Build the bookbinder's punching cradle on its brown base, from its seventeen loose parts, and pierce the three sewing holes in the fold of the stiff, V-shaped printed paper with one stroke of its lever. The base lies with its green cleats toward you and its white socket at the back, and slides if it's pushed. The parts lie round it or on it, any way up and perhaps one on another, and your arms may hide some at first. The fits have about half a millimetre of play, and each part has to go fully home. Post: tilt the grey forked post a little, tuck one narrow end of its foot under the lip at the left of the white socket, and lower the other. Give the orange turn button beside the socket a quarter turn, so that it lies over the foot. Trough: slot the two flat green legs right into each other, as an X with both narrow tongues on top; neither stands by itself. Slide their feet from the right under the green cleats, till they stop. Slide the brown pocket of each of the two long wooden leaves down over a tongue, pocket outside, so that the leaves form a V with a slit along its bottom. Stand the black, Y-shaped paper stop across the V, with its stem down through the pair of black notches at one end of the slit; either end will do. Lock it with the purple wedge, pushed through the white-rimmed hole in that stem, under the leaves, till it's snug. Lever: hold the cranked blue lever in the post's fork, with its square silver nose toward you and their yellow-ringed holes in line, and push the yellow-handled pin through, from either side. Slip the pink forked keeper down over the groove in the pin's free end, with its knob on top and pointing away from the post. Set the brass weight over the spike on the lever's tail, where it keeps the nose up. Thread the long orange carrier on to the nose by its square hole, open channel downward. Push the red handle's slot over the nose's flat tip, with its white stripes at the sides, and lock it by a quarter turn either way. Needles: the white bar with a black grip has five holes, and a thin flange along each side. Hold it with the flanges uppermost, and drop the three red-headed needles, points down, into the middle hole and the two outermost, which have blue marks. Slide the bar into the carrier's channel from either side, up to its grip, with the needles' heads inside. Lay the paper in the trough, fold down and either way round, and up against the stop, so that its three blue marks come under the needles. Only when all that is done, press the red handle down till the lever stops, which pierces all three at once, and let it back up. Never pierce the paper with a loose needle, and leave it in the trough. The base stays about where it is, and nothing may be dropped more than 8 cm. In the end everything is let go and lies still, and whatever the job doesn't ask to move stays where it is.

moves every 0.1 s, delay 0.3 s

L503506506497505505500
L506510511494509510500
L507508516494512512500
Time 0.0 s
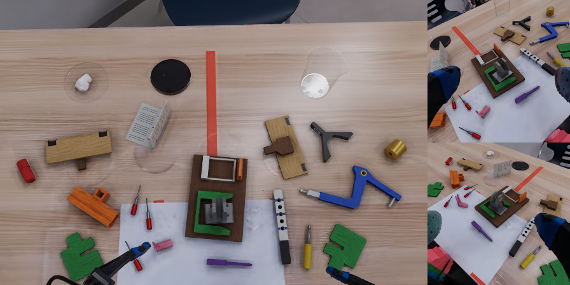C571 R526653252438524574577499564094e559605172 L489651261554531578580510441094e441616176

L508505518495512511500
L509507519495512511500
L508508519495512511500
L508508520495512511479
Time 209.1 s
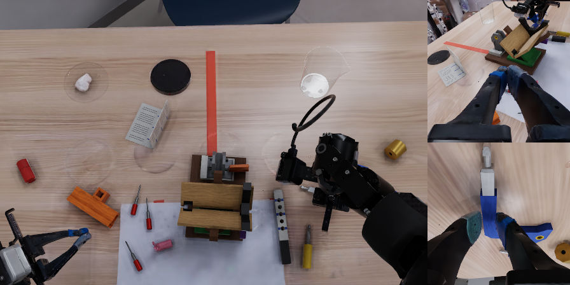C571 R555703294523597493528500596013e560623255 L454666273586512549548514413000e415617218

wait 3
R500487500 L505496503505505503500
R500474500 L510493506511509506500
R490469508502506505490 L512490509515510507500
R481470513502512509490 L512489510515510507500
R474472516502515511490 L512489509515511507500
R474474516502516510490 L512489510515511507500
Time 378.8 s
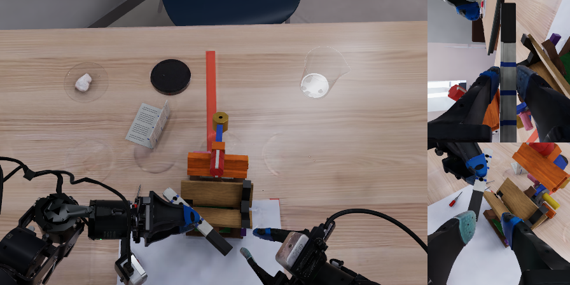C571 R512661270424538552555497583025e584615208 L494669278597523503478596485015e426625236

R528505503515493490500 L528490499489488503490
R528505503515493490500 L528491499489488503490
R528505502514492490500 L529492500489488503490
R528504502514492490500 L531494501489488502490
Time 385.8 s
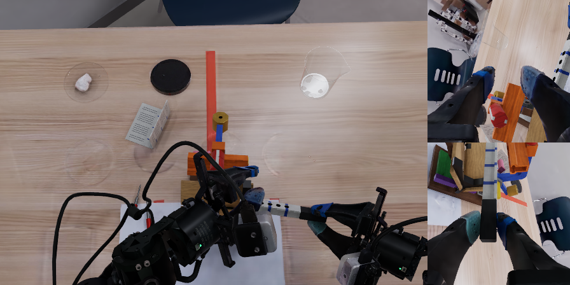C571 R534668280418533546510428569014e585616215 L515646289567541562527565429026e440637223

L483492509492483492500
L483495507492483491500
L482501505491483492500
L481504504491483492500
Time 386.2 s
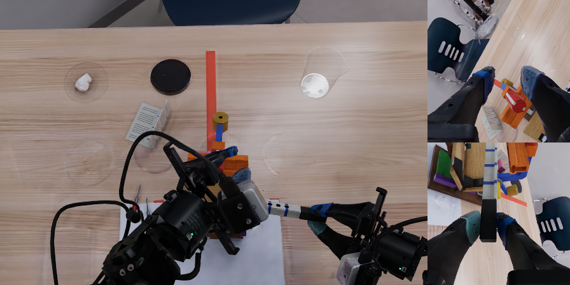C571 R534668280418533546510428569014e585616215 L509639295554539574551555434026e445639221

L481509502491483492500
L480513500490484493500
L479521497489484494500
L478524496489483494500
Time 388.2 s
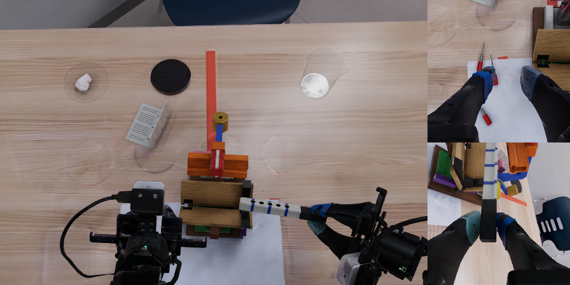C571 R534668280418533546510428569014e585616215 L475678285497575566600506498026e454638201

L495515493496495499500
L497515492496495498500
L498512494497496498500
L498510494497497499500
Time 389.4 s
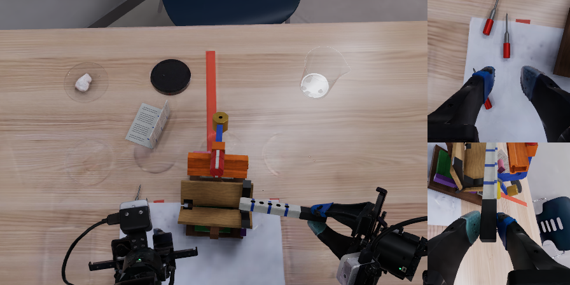C571 R534668280418533546510428569014e585616215 L471693278491584554599501515026e457638200

hold
hold
hold
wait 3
L499507505
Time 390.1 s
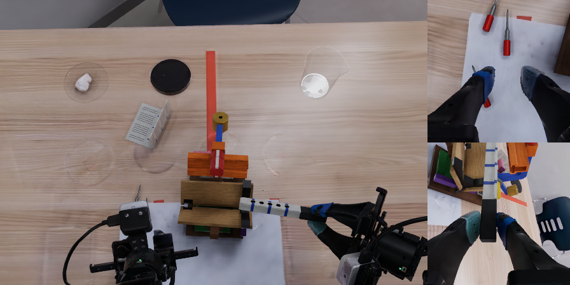C571 R534668280418533546510428569014e585616215 L471694277491584553599501516026e457638200

L499513509500501499500
L499513511
L499506510
L500504508
L500505508
L499506507e494502509
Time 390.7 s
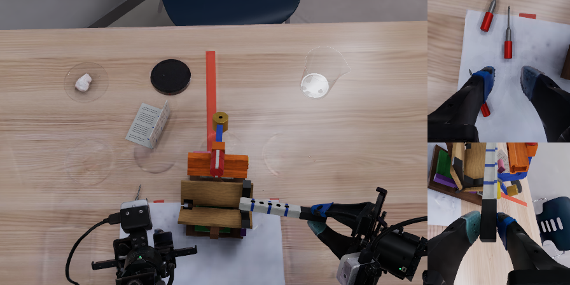C571 R534668280418533546510428569014e585616215 L470699279491585552599500516026e457639202

L499505507e494502509
L498503506
L499503506
L500504506
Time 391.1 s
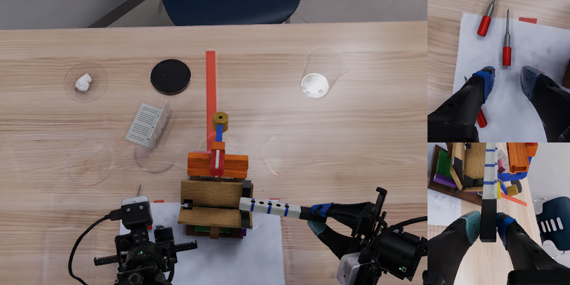C571 R534668280418533546510428569014e585616215 L470701281492585552599499517026e457640205

L500503505
L500501504
L501500502
L501500501500501499473
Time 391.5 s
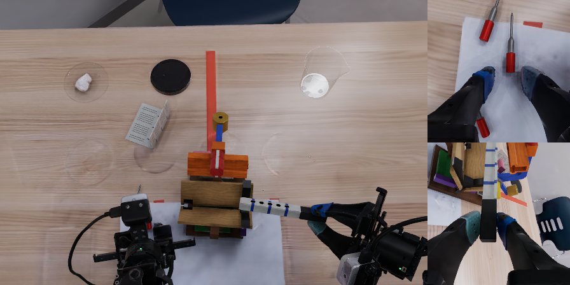C571 R534668280418533546510428569014e585616215 L469703282491585552599500516026e457640206

L501500501500501499473
L500500501500501500487
L500499501500500500493
L500499501500500500493
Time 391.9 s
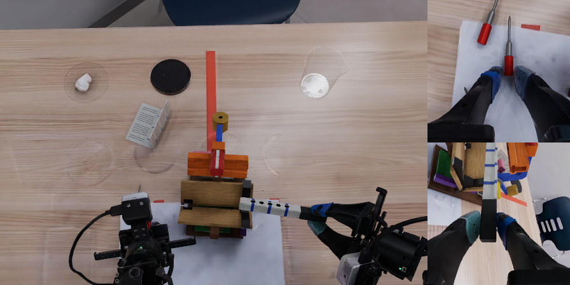C571 R534668280418533546510428569014e585616215 L470703283492585553599499516011e457640207

L500499501500500500493
hold
hold
hold
hold
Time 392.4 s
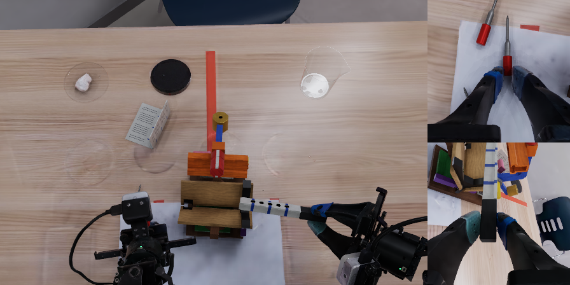C571 R534668280418533546510428569014e585616215 L470703283492585553599499516008e457640207

L500488499
L500476498500501501493
L498468510507503504493
L498470518511504505493
L497476519511503505493
L498477522512505505493
L498474526514506507493
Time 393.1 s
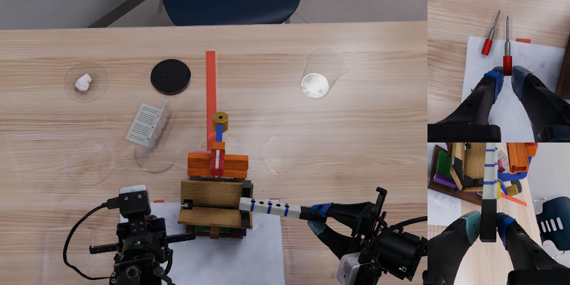C571 R534668280418533546510428569015e585616215 L470693286491581558599502513008e455640206

L498479521511505505493
L499479521511505505493
L498476524514506507493
L498479521512505506493
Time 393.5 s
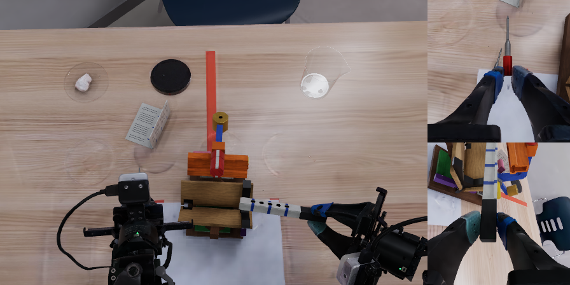C571 R534668280418533546510428569015e585616215 L468685293488572569599508509008e453640207

R488496498502499500490 L497480521511505506493
R476491496504499501490 L497476525513506507493
R477490495503498503490 L497482519510504506493
R474490493503497503490 L499484516509503505493e501501506
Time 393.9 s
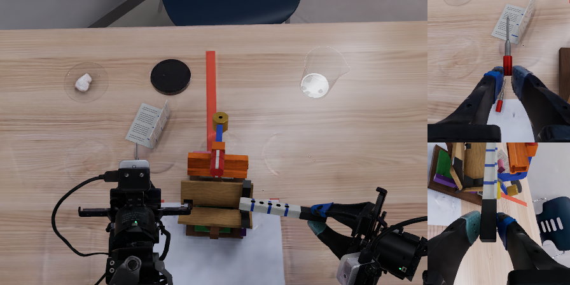C571 R534668281418533547510428569015e585616215 L468677301488559580599514504008e451640210

R468488494504498503490 L501481517511505506493
R465486493504497504490 L501480517511505505493
R465486493505497504490 L501478516511504505493
R465485494505497504490 L502475515512505506493
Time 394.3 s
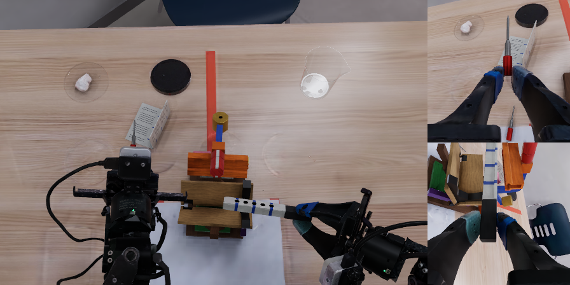C571 R524664280417529547509424564015e584617214 L467669309490544589597523500008e450640213

R465485493504497504490 L503476513511505506493
R480491496502499503490 L507473511513506507493
R492495498 L510468512515508508493
R497499499 L507478508510505505493
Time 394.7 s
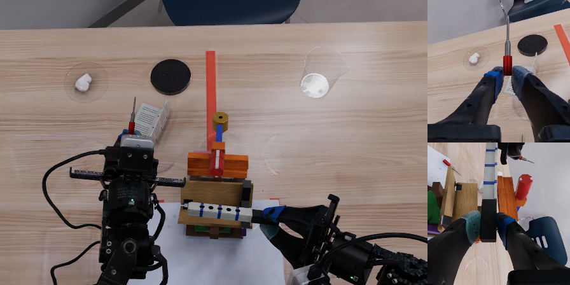C571 R512659277414523545510420560015e582620213 L468660315492529595595530498008e449640216

R497499499 L506477508511505505493
R497498500 L510470509514507507493
R498499499 L511465511516508509493
R498499499 L511466511516508509493
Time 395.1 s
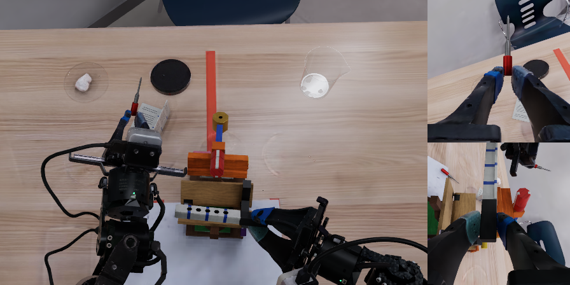C571 R510659277414522545510420559015e581620213 L470651318498515599593538497008e447640218

L511467510516508509493
L512468508516508510493
L514469504516509510493
L516471501516509509493
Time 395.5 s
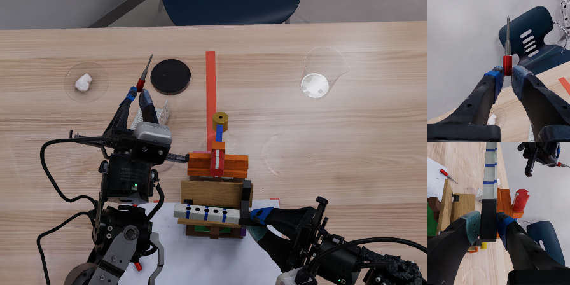C571 R510658277414522545511420559015e581621213 L475637322509491599587550497008e445639222

L516473498516509509493
L517474496516509510493
L517475494515508510493
L518476492515509510493e499498508
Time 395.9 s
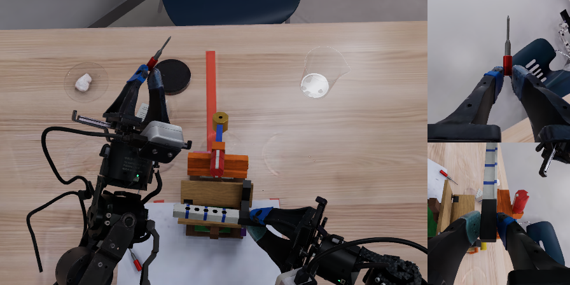C571 R510658277414522545511420559015e581621213 L480626323521474594580560498008e443638226

L520477491515510510493
L519478492514509509493
L519479492515509509493
L519481490515510510493
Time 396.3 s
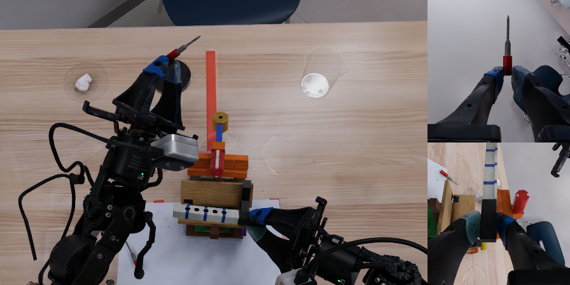C571 R510658277414522545511420559015e581621213 L488617320538460583571571502008e442637230

L518485489515509511493
L517486487515509511493
L517490486514509511493
L517493485514509511493
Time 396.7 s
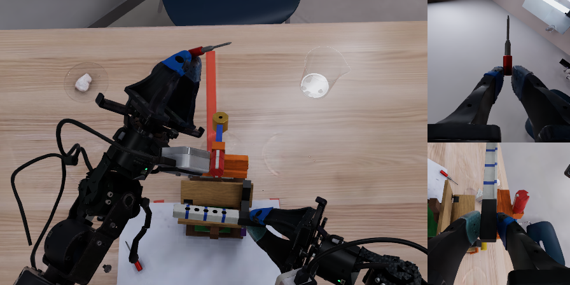C571 R510658277414522545511420559015e581621213 L496609316556450566560579510008e441635234

L517496485514509512493
L517497484513509512493
L516498484513509512493
L516499483514510512493
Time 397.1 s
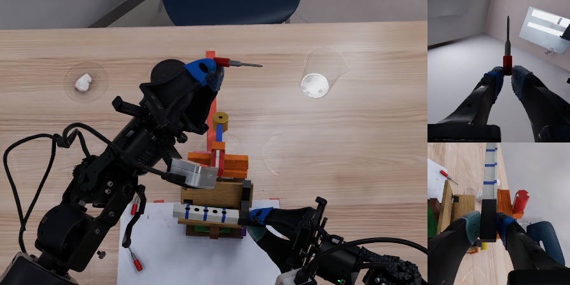C571 R510658277414522545511420559015e581621213 L503606311569449550550585517008e439633238

L515502484513510513493
L514504486512509513493
L512506486512509513493
L510508487512509514493
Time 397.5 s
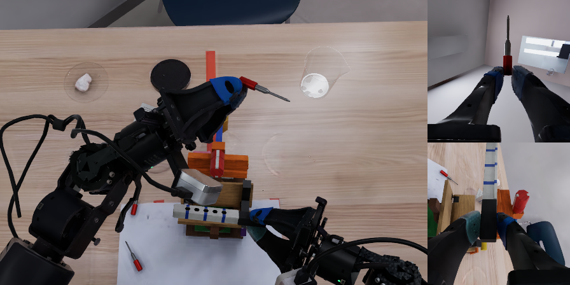C571 R510658277414522545511420559015e581621213 L510606303585456529537589528008e438630242

L508509489511508513493
L505509491509507511493
L504508492507506509493
L502505496504503506493
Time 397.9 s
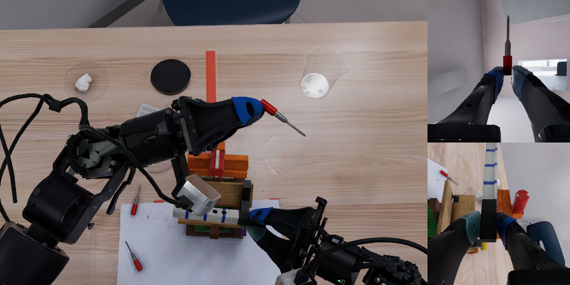C571 R510658277414522545511420559015e581621213 L514609299594467514526590536008e437627246

L501504497504502505493
L501506496504503505493e503501501
L502507495504504506493e503500502
L502506497503503505493
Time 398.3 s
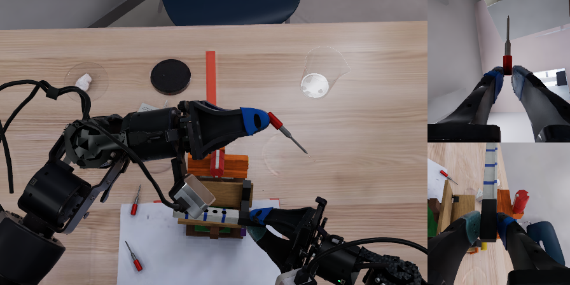C571 R510658277414522545511420559015e581621213 L516611296597477505519589542008e436625248

L503507496504504506493
L502504497503502504493
L501502499
L501501498
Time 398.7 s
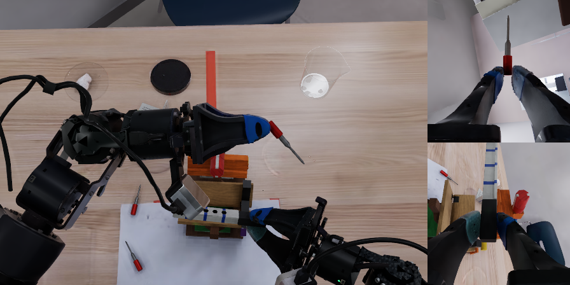C571 R510658277414522545511420559015e581621213 L516614294599485499513587547008e436625249

hold
hold
hold
hold
